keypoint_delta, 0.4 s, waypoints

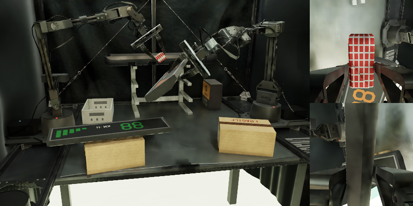R 67 176 928, -77 63 14, 62 78 -9, 30. L 17 129 1142, 58 81 3, 81 -58 8, 38. Camera 459, 0 29 96, 100 0 0

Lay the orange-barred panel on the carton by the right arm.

R555489532547553416513502434 L408520510438542521497494523
